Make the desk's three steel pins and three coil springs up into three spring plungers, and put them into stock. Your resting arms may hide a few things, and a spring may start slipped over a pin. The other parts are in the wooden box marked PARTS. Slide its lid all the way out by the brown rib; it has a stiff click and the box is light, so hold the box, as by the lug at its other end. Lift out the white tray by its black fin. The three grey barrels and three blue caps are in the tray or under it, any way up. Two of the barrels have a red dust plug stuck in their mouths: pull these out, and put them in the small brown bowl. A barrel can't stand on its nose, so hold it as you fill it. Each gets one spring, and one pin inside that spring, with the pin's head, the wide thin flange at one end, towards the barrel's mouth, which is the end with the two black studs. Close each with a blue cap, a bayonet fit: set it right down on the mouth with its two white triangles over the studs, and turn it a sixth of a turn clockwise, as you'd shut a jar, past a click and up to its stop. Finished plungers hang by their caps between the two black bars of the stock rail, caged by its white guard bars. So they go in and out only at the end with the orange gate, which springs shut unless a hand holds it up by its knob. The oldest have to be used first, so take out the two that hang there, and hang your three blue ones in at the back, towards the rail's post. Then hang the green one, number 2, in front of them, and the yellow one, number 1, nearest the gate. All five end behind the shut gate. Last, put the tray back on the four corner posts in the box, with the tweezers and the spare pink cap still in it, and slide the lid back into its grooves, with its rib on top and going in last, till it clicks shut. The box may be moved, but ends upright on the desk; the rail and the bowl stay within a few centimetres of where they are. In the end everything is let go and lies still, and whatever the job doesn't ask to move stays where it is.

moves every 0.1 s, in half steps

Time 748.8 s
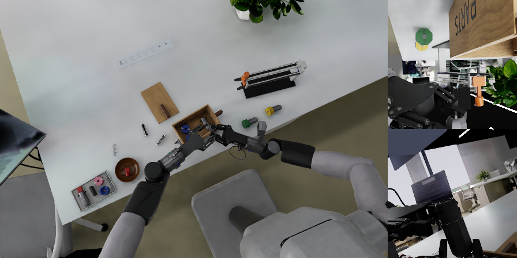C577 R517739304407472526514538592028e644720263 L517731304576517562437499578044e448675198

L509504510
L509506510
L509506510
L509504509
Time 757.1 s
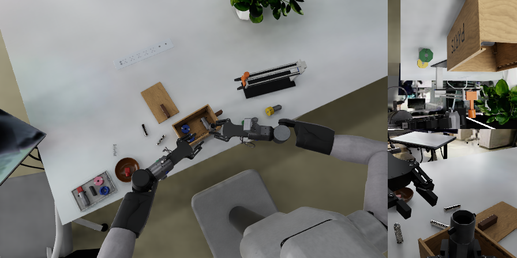C577 R515738305403519513514501599025e654705274 L504733295571534561434503575035e446669187

R484504493485520500490 L453530472474494524500
R482506492482526501490 L452530474476494524500
R479506488480526504490 L452526476476492524500
R478506486482526507490 L452528474476490524500
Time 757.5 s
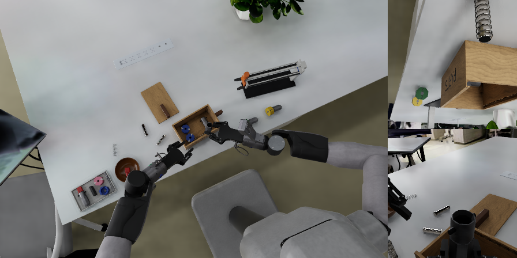C577 R512739305407520530533513594025e651710271 L493741289560558556429505570035e446665182

R479510488483526510490 L454528475478490525500
R479508488482526512490 L452530474476490524500
R486506492489516506490 L473514486487496514500
R495504491 L478512490491496511500
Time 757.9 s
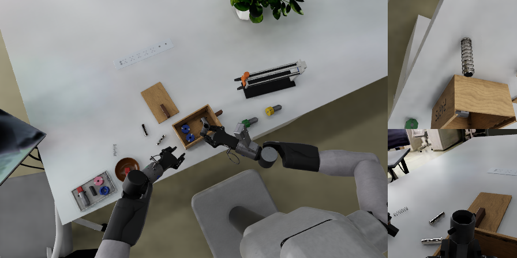C577 R508740304411518541545524586025e646716267 L485746284547573550424504565035e446663181

L472520483486494516500
L472518483486494516500
L486508492492496507500e500506496
L489508495495498506500e501508498
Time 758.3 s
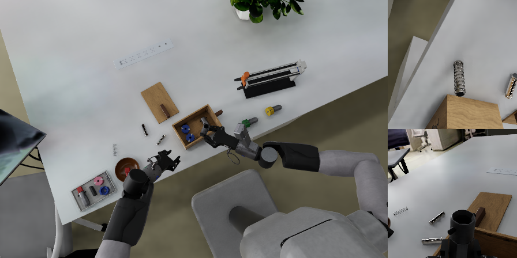C577 R508740304411518541545524586025e646716267 L480749282538580546421502562035e446663180

L489512491492498507500
L489510491492496507500
L492506494495498506500
L492504494498498505500
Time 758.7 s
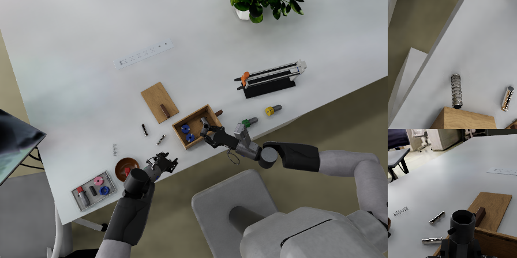C577 R508740304411518541545524586025e647716267 L478752280533584543420502560035e446663181

L491506496497498507500
L490508493495498506500
L493504497496498505500
hold
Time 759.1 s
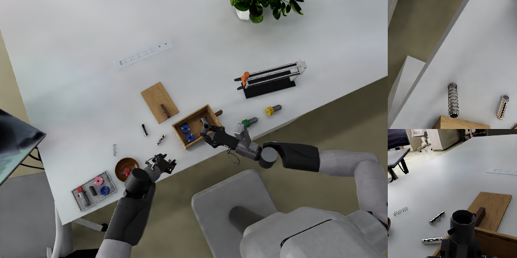C577 R508740304411518541545524586025e647716267 L475753279529587540419500558035e446663181

hold
hold
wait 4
L497524492
L491546485
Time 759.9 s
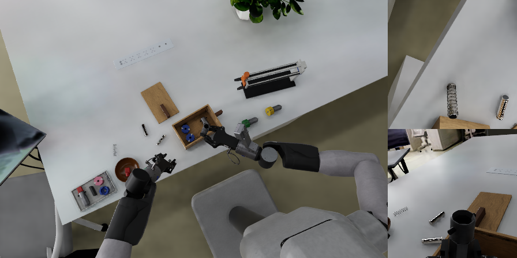C577 R508740304411518541545524586025e647716267 L475755279529586541419499558035e446664181

L490558483
L492552488
L495544491
L497536492
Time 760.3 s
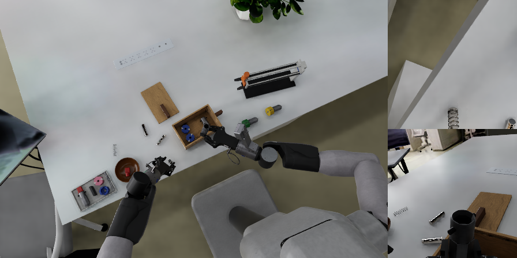C577 R508740304411518541545524586025e647716267 L474764277529587541419500558035e446666183

L500528496
L504522502
L503518503
L504512502
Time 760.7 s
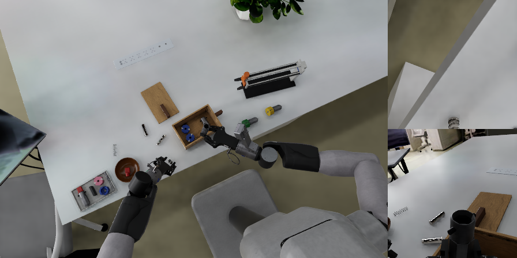C577 R508740304411518541545524586025e647716267 L474768277529587541419499558035e446667185

L504512502
L505514504
L505516504
L502514501
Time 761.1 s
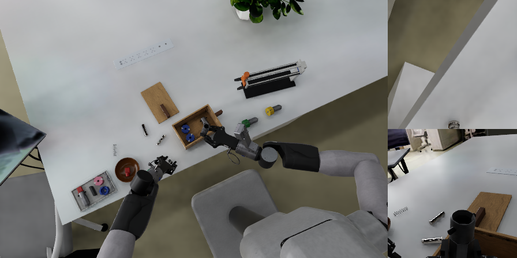C577 R508740304411518541545524586025e647716267 L475770278529587541419499558035e446668187

L501508498498502499471
L499504497498502499471
L501502498500500500483
L500500500500500500492
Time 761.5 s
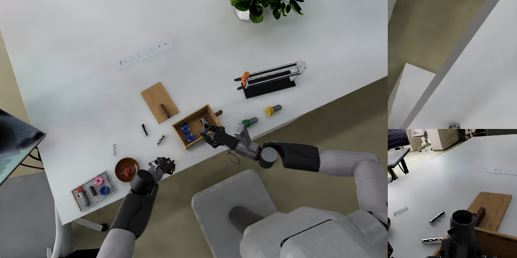C577 R508740304411518541545524586025e647716267 L475771278529587540419500559014e446668187

L501500498501500498492
L499502497501500498492
L499502497
L499502497
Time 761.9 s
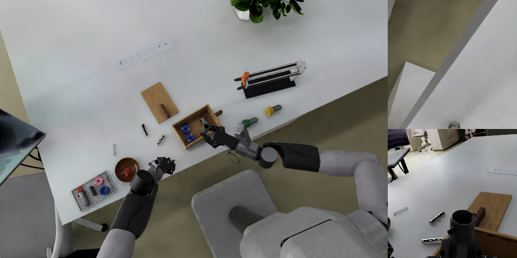C577 R508740304411518541545524586025e647716267 L475771278529587540419500559014e446668187

L499502497
L499502497
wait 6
L500488500
L500476500
L501456503
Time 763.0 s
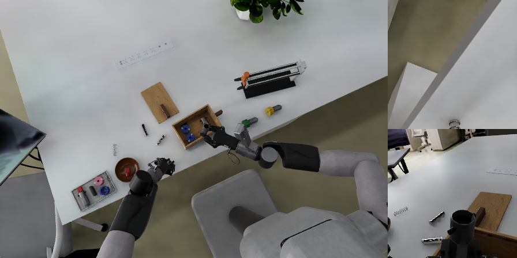C577 R508740304411518541545524586025e647716267 L475768277530587540419501559014e446667186

L500444504
L499440506
L499442506
L504438511
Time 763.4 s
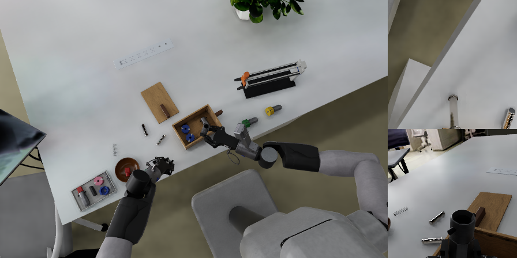C577 R508740304411518541545524586025e647716267 L475758277530587539419501559014e446664183

L511432516499500502490
L536426536496496505490
L561422556495494506490
L576420565495498506490
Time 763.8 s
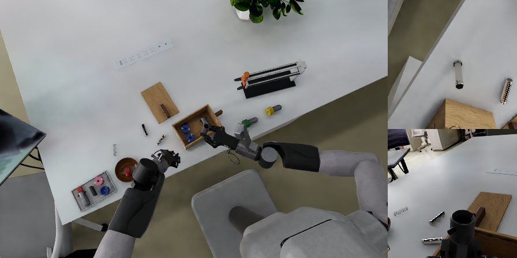C577 R508740304411518541545524586025e647716267 L483744284525590536416502555014e446661189

L574420566493498506490
L573422568493496506490
L570422569494494508490
L572422565494496508490
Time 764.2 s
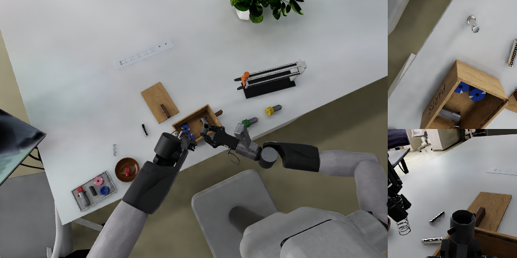C577 R508740304411518541545524586025e647716267 L496731295521593531414502551014e449658205

L572422565493496506490e548440598
L571424567492494507490e563404594
L560422566494494513490
L536456542498498510490
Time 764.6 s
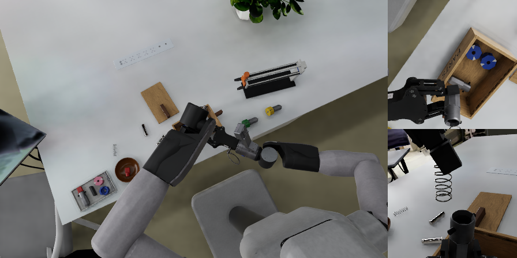C577 R508740304411518541545524586025e647716267 L512715308516595525412503547014e462643225

L511492520501500507490e531454518
L502512505e521462507
L503508503
L504508502499498502490
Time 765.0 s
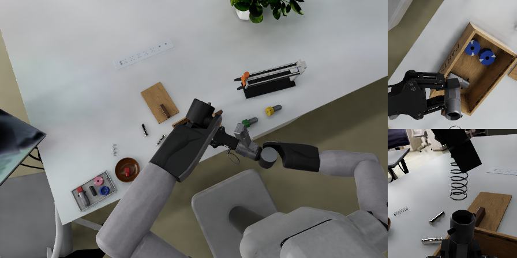C577 R508740304411518541545524586025e647716267 L514717309514596525411501546014e466637227

L502504501e515480505
Le512480503
L497496503
hold
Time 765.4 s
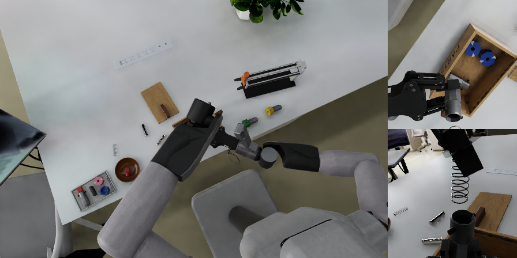C577 R508740304411518541545524586025e647716267 L514717309514596525411501546014e467634227

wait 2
L502502501
L502506501
L501512498e516478503
L501516498e520472505
L497510497
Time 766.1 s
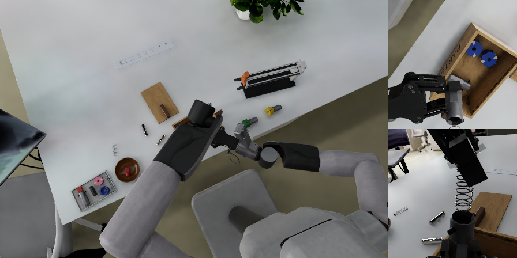C577 R508740304411518541545524586025e647716267 L514719310514596525411501545014e469632228

L499510497
L502514496
L501510498e518478504
L500512496e521474503
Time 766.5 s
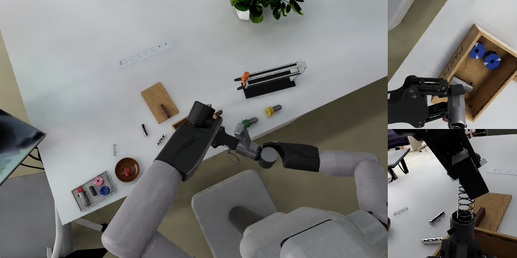C577 R508740304411518541545524586025e647716267 L514722309514596525411501545014e471630228

L495508498
L496514494
L501516494
L498514495
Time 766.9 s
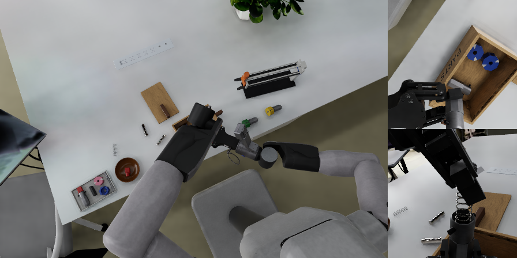C577 R509741304411518542545524586025e647716267 L514724309514596525411501546014e472629228

L498514495
L498516495e505498504
L498514495e505498502
L500510496
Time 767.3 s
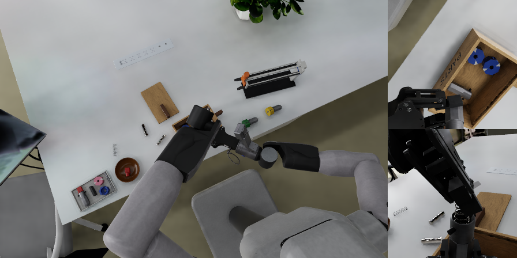C577 R509741304411518542545524586025e647716267 L513726308514596525411501545014e472629229

L502512496
L500512496
L500508496
L499504497
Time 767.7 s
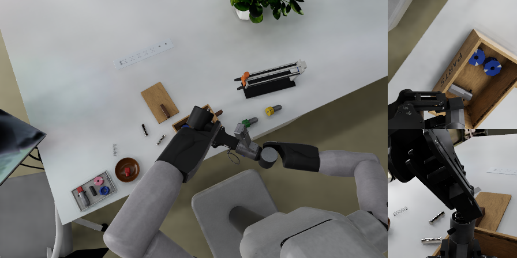C577 R509741304411518542545524586025e647716267 L513727308514596525411501546014e472629229

hold
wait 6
L500500500500500500521
L500500500500500500521
L500500500500500500516
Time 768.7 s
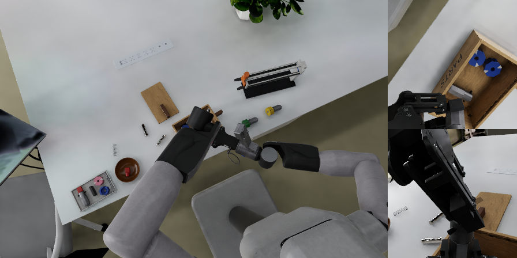C577 R509741304411518542545524586025e647716267 L513728308514596525411501546031e472629229

hold
hold
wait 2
L504472506
L507444514
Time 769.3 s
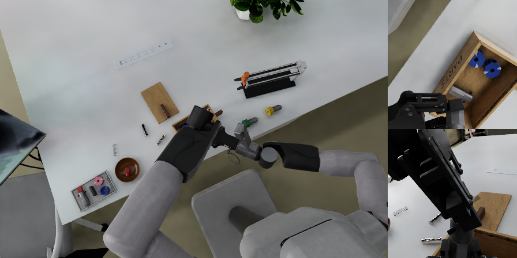C577 R509740304411518542545524586025e647716267 L513727307513596524411501546033e472629229

L478456521497504503495
L444488517492508507495
L454504510493504506500
L462522503494504504500
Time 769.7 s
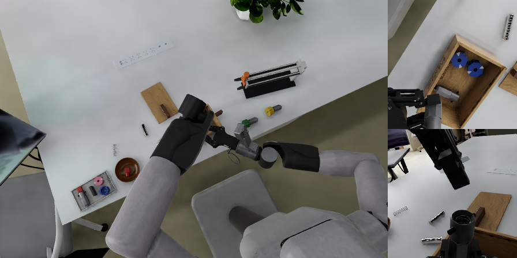C577 R509740304411518542545524586025e647716267 L505722310511598519413500550029e473629230

L452538498493506506500
L442548498491504505500
L463532499494504504500
L463532499494504504500
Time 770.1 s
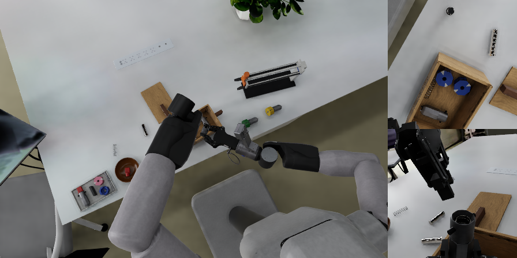C577 R509740304411518542545524586025e647716267 L496730310508599514415499553029e473632232

L454538499494506504500
L441548500490504507500
L461532500494504504500
L462532501494504504500e490536509
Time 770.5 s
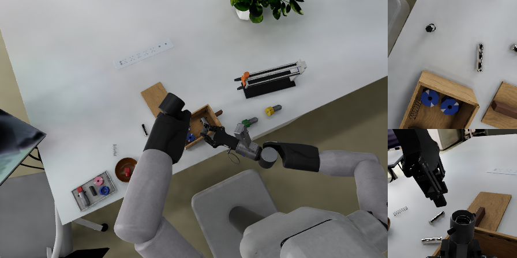C577 R509740304411518542545524586025e647716267 L486737310504599509418498557029e474636235

L450538499491506505500e489546510
L451546498493504501500
L465532500495502502500
L470526500494502504500
